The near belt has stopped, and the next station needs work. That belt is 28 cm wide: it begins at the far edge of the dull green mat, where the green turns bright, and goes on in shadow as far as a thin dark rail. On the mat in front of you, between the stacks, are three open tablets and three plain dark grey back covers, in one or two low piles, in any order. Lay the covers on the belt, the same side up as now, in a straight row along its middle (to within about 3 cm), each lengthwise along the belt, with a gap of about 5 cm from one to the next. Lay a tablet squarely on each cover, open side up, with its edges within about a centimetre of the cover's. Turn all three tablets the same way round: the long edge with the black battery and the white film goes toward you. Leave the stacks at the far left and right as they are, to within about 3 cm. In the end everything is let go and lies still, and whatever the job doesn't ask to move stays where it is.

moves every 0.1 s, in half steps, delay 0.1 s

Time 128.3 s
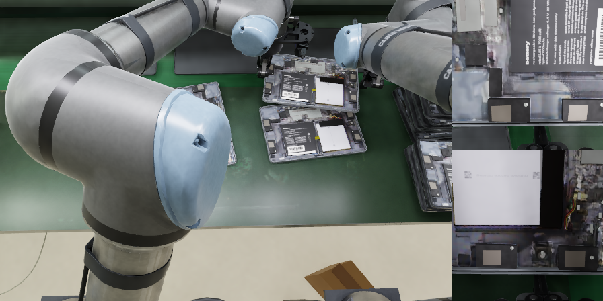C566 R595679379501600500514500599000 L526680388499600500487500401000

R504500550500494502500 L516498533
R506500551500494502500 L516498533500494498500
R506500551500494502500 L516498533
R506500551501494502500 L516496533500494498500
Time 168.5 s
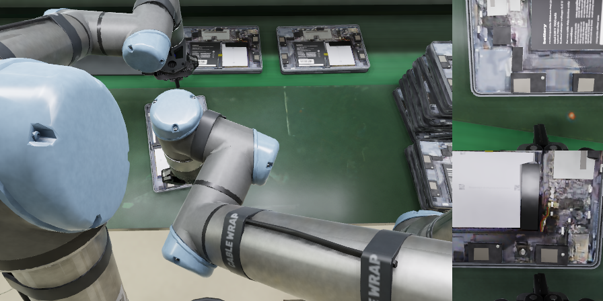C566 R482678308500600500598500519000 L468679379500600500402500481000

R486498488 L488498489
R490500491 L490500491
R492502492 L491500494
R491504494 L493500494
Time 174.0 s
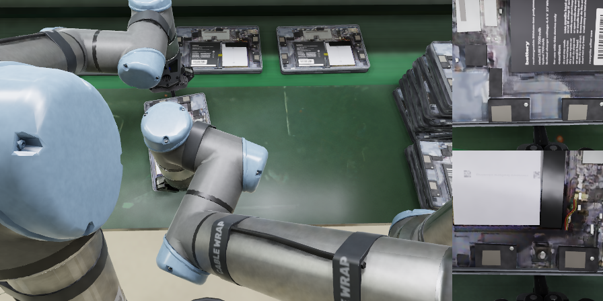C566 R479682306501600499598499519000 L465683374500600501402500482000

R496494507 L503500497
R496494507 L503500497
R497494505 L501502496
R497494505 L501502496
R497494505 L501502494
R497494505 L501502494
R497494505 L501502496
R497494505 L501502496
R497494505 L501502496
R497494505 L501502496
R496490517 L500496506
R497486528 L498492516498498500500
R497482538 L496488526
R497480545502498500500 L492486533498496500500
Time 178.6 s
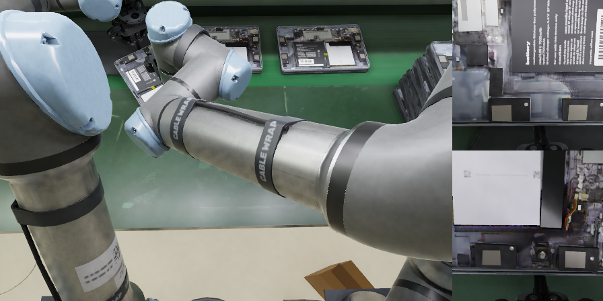C566 R477676353500600499583500556000 L438676410500600501417500444000

R492496556502480500500 L460506519498480500500
R490494555502480500500 L461506517498480500500
R490494555501480502500 L461506517498480500500
R490494555501480502500 L459504515498480500500
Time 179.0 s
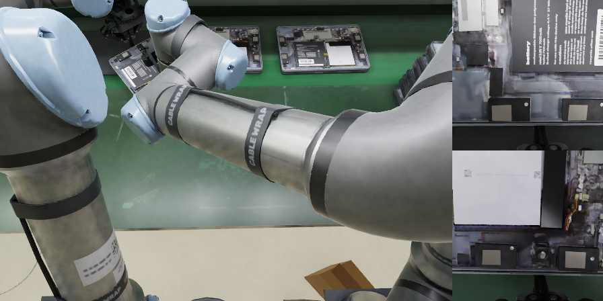C566 R476676359501600499578500563000 L433676413500600501422500437000

R490494555501480502500 L460504513498480500500
R488494555500480502500 L460504513498480500500
R486496554500480500500 L460506511498480500500
R486496554500480500500 L460506511498480500500
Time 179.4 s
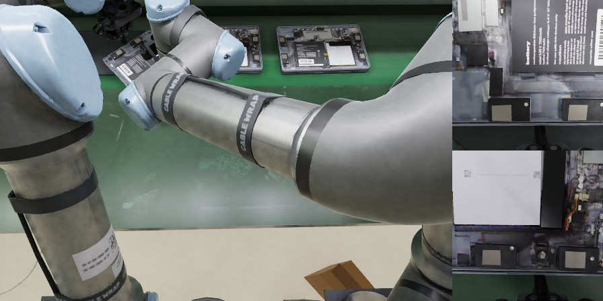C566 R475676365501600499572500569000 L427676415499600501428500431000

R487496552502480500500 L460506511498480500500
R486494554501480502500 L461506509498480500500
R484494554501480502500 L461506507498480500500
R484494554501478502500 L461506507499480498500
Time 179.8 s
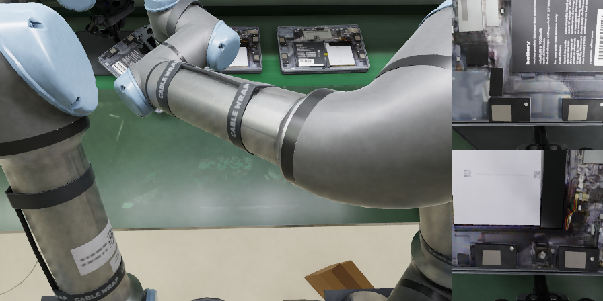C566 R474676370501600499566500575000 L422676416499600501434500425000

R482494553501478502500 L462506505499478498500
R483494551501478502500 L462506505499478498500
R483494551502478500500 L464504505499478498500
R481496551502478500500 L464504503498478500500
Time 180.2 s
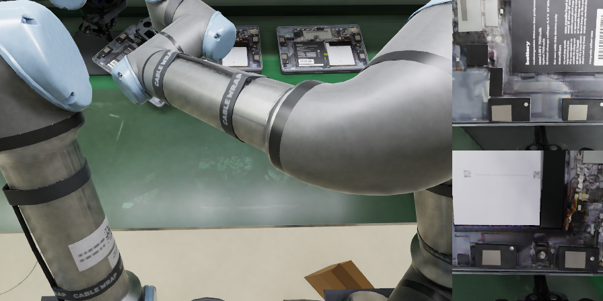C566 R473676375501600499560500580000 L417676417499600501440500420000

R481496551502478500500 L464504503498478500500
R481496551502480500500 L465504501498480500500
R479494552501480502500 L463506501498480500500
R479494552501480502500 L463506499499480498500
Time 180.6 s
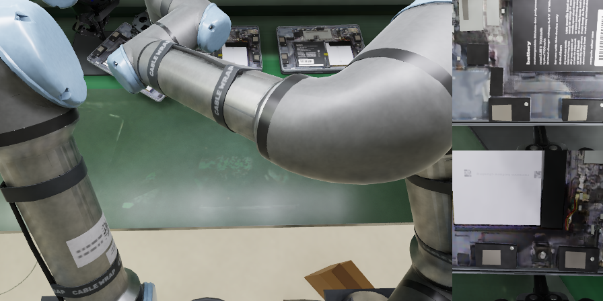C566 R471677382501600499552500586000 L411676418499600501448500414000

R479494550501478502500 L463506499499480498500
R477494550501478502500 L465506499499478498500
R477496550500478502500 L468504498499478498500
R476496548500478502500 L468504498498478500500
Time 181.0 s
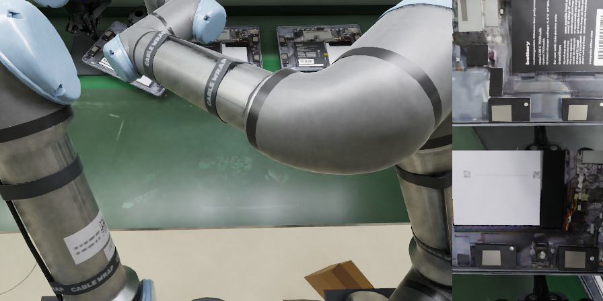C566 R469676387501600500545500589000 L407676418499600501455500411000

R476496548500478502500 L468504498498478500500
R474496547500478502500 L468504496498480500500
R474494547501478502500 L468506496498480500500
R472494547501478502500 L468506496499480498500
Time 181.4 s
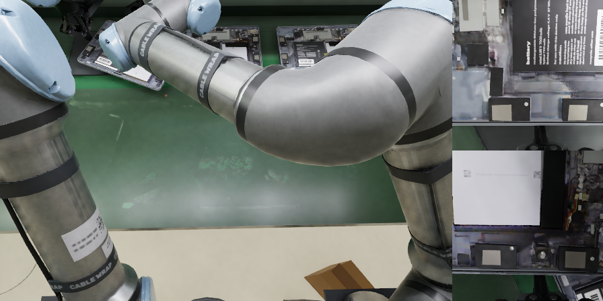C566 R467677393501600499536501593000 L402676418499600500465500406000

R472494547501478502500 L468506494499480498500
R472494547501478502500 L470506495499480498500
R472496547502480500500 L470504495499478498500
R470496546502480500500 L471504493499478498500
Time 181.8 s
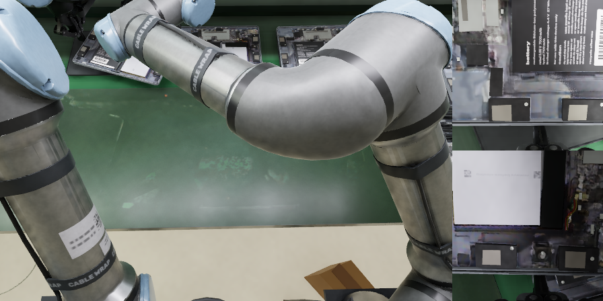C566 R464676398500600499527500596000 L397676417499600500473500404000

R470496544502480500500 L473504493499478498500
R470496544500478502500 L473504493499480498500
R468496544500478502500 L473504493500480498500
R468496544500478502500 L475504494500480498500
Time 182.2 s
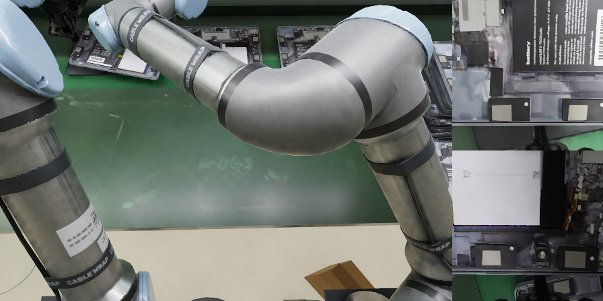C566 R461677403501600500519500598000 L393676416500600500482500402000

R467496541500480502500 L475504492500480500500
R470498538500480502500 L477504492500482500500
R470498536501482502500 L481504493500482500500
R472498530501484502500 L483504494500484500500
